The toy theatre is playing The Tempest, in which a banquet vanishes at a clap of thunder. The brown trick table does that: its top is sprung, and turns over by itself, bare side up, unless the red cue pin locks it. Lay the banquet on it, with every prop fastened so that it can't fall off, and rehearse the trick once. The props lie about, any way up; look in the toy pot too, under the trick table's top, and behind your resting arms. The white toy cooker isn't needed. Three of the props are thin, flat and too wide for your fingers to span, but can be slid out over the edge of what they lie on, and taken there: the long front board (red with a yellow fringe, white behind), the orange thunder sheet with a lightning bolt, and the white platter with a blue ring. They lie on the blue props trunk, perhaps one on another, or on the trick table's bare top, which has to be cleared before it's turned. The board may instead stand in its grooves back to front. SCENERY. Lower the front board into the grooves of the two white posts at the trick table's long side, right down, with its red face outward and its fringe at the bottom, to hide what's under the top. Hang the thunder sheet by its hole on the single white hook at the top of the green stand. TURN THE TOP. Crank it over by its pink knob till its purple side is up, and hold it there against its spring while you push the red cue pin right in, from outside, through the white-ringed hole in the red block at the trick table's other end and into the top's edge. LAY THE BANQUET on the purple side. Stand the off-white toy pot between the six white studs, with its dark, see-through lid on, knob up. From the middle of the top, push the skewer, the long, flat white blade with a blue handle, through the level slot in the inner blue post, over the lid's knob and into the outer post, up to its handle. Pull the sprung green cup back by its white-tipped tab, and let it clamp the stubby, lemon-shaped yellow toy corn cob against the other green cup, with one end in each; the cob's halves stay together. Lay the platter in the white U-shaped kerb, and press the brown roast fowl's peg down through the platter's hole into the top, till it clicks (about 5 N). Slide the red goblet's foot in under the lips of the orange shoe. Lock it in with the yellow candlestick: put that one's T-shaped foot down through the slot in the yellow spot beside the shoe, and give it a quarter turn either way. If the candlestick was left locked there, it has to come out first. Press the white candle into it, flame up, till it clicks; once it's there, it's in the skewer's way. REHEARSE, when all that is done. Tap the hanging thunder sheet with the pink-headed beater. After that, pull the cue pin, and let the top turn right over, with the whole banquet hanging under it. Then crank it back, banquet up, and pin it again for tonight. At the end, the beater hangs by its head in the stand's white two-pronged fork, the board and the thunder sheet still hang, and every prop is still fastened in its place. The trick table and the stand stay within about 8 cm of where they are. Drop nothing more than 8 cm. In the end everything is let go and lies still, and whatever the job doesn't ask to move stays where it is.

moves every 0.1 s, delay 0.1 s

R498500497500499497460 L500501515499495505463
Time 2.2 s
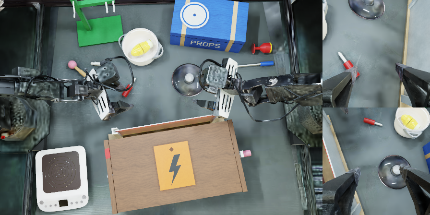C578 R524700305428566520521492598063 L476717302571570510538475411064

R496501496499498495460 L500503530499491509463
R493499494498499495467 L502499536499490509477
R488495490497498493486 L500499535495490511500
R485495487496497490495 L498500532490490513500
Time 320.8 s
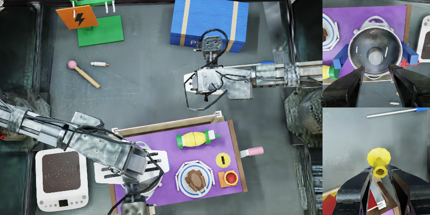C578 R542702306529593523596472493022 L487681248502599488401500485039

R500444466497510508490
R500446463496511509490
R501451458495512509490
R501455454495513510490
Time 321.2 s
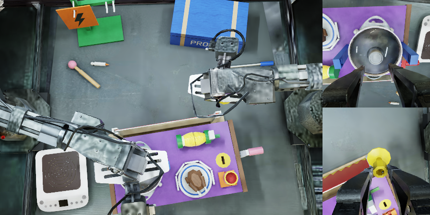C578 R542684294524596516596479481022 L487681248502599488401500485039

R501465454495513510490
R501474456495512510490
R501481464496510508490
R500489464496510508490
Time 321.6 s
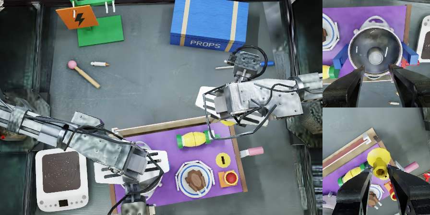C578 R542674279516598508593488465022 L487681248502599488401500485039

R500496461496511509490
R500499464496510508490
R502511468496508506490
R502520471496508506490
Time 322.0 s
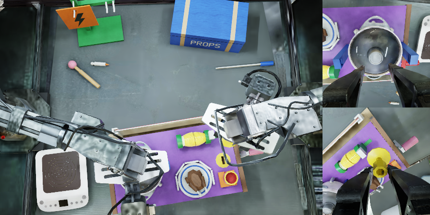C578 R542674266508600502588494452022 L487681248502599488401500485039

R502523474497507506490
R503515482498504504490
R503515488498502502490
R502516494499502502490
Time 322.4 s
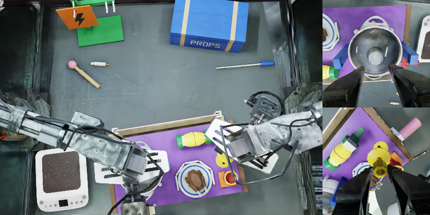C578 R542681257502600499583498445023 L487681248502599488401500485039

R502516495
R503514495499501501490
R503512496
R502510497
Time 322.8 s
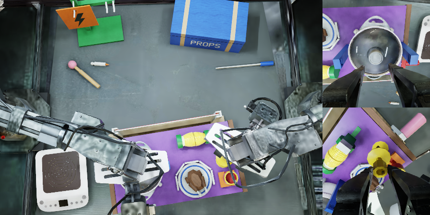C578 R542686256501600498582499443023 L487681248502599488401500485039

R502509496499500501490
R503510496
R503509497
R503508497500501500490
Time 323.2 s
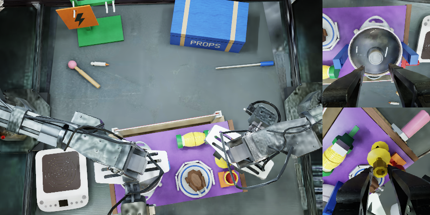C578 R542689255500600498582499443023 L487681248502599488401500485039

R503506498
R503504499
R503503500
R503503500
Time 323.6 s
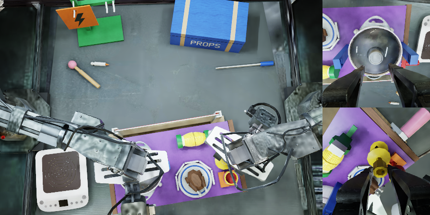C578 R542690254499600498581499442023 L487681248502599488401500485039

R501501500
hold
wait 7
R500503500
R501506500
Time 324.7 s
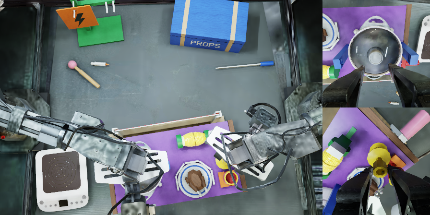C578 R543691254500600498581499442023 L487681248502599488401500485039

R501508500499500501490
R502509500
R501505500
hold
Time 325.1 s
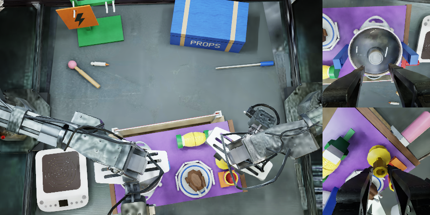C578 R543693254500600497581499442023 L487681248502599488401500485039

hold
hold
hold
hold
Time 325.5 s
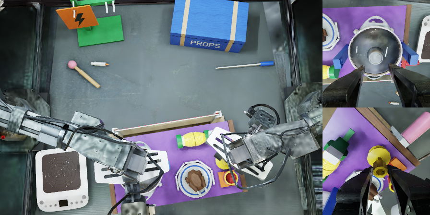C578 R543694254499600497581499442023 L487681248502599488401500485039

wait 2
R500503501
R500504501
R500507501
R500509501
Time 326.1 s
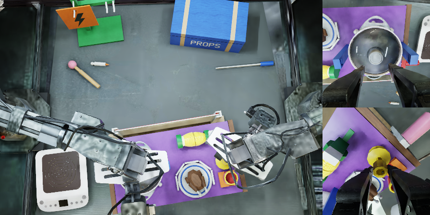C578 R543694254499600497581499442023 L487681248502599488401500485039

R499507501
R500508500
R500509500
R500508500
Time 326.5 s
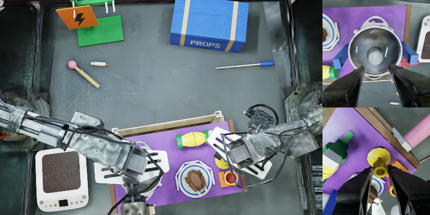C578 R543696255498600497582500442023 L487681248502599488401500485039

R500507500
R500505500
R500505500
R500505501
R500500500500500500490
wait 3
R500500500500492500490
R500500500500483500490
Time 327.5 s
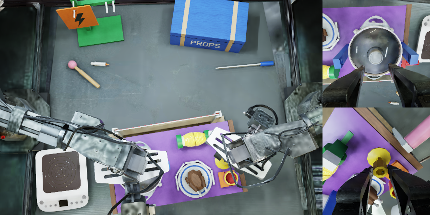C578 R543697255498600497582500443023 L487681248502599488401500485039

R499500500500479501490
R499500500500478501490
R499500500500478501490
R499500500500479500490
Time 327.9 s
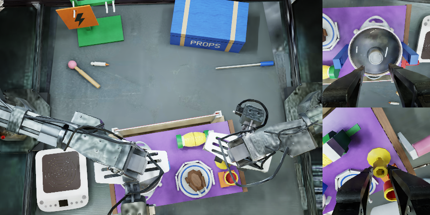C578 R543697255498600496594501467023 L487681248502599488401500485039

R499500500500479500490
R499501500500478500490
R499501500501478500490
R498500500501479500490
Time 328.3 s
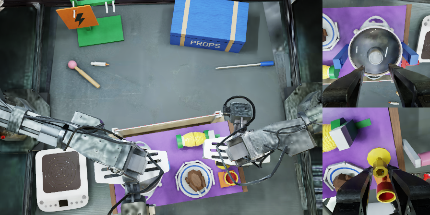C578 R543697255498600495600502495023 L487681248502599488401500485039

R499500500501478499490
R499501499500478499490
R499501500500478499490
R499500499500479500490
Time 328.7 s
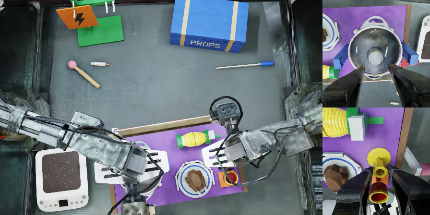C578 R543697255499600495597502524023 L487681248502599488401500485039

R499500499500478500490
R499500499501478500490
R499501499501478500490
R499501499501478500490
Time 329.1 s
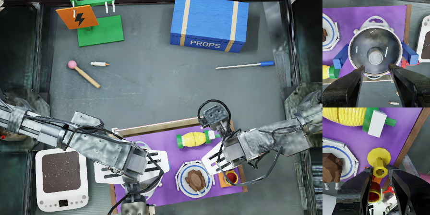C578 R543697255499600494586503550023 L487681248502599488401500485039

R499500500500478499490
R499501500501478499490
R499501499501479500490
R499500499500480500490
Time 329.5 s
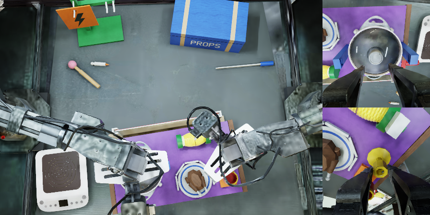C578 R543697255501600495569503572023 L487681248502599488401500485039

R499500499500487500490
R499500499500493499490
hold
hold
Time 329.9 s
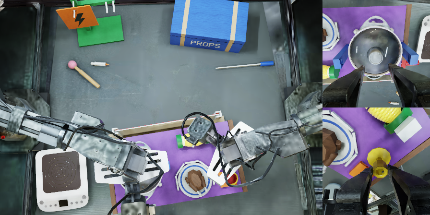C578 R543697255501600495557504582023 L487681248502599488401500485039

hold
hold
hold
hold
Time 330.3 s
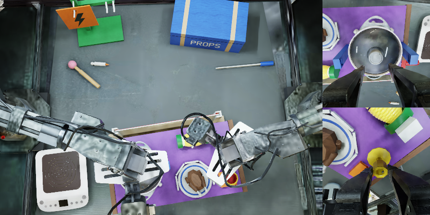C578 R543697255502600495557503582023 L487681248502599488401500485039

hold
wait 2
R500500499500500501514
R500500499500500501508
R499500499500500501506
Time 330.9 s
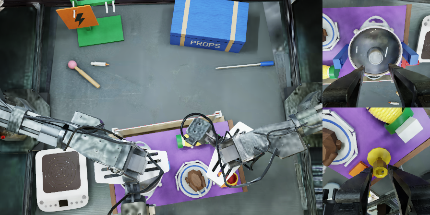C578 R543697255502600495556503582028 L487681248502599488401500485039

hold
hold
hold
hold
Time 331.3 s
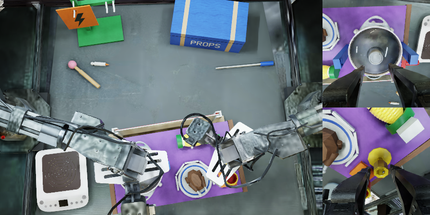C578 R543697255502600495556503583031 L487681248502599488401500485039

hold
R501493500
R501486501
R500473501
R497462501
R505472513500497502505
R513487526499495502505
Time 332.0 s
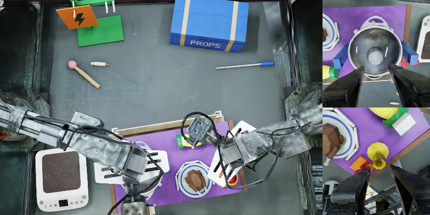C578 R544691255504600496555501583032 L487681248502599488401500485039

R518498535500493502500
R520503539500494502500
R521504538500493502500
R521505537500493502500
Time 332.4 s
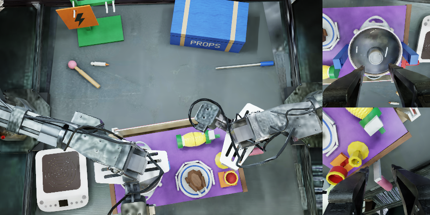C578 R550690266503600496547502588035 L487681248502599488401500485039

R521507537500493501500
R521508537500493501500
R521509537501493501500
R521510536501493501500
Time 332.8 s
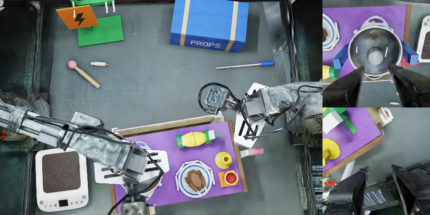C578 R557693279503600496537502593035 L487681248502599488401500485039

R521511536501493501500
R522512536500494500500
R521514536500494500500
R521515535500494500500
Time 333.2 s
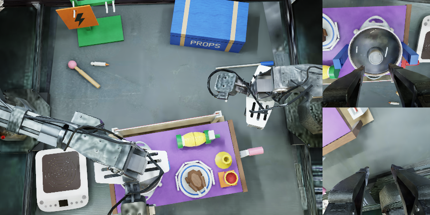C578 R564697291503600497526502596035 L487681248502599488401500485039

R520515534501494501500
R521517534501494501500
R520517534501494501500
R520518533500494500500
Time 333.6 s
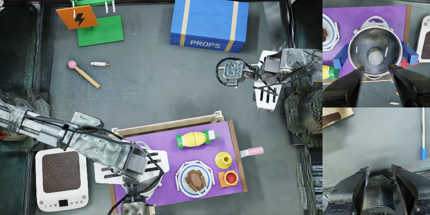C578 R571703304503600498517501599035 L487681248502599488401500485039

R514512521500497500500
R514513521500497500500
R516516525500494500500
R520519532500495500500
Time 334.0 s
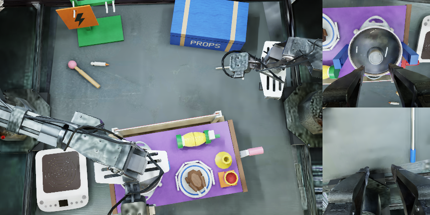C578 R577708314502600499507501600035 L487681248502599488401500485039

R514514522
R514516520500498499500
R516519523500494499500
R520521527499495499500
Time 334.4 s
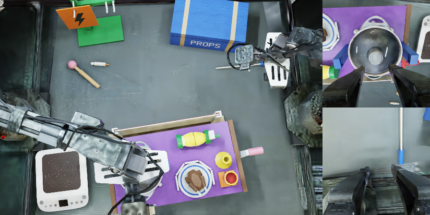C578 R581713321502600500502500600035 L487681248502599488401500485039

R516516520
R512514516499498499500
R511513514499497499500
R511513514499498499500
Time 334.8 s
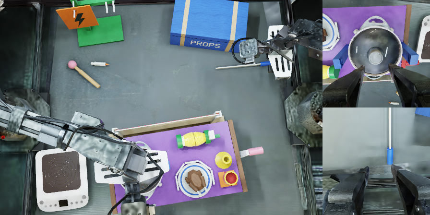C578 R585718329502600500496500600035 L487681248502599488401500485039

R510511512499499499500
R508510509
R508508507499499499500
R507508506
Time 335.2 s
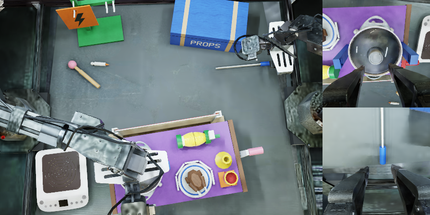C578 R587721333502600500493500600035 L487681248502599488401500485039

R507507505
R507507505499500499500
R506507505499499499500
R505506503
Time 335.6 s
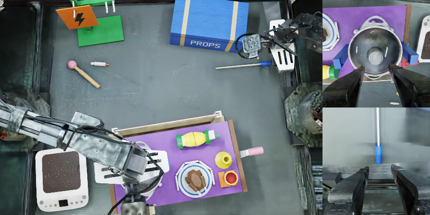C578 R589722335503600501491499600035 L487681248502599488401500485039

R504504501
R504503499
R503503499
R504503499
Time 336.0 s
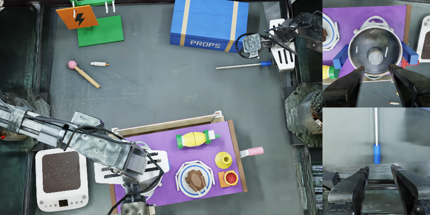C578 R589723336503600501490499600035 L487681248502599488401500485039

R503503499
R502502499
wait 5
R500510500
R499517499
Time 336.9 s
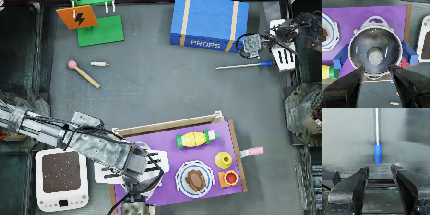C578 R590724336503600500491501600035 L487681248502599488401500485039

R499518500
R498516499
R499514499
R498511500
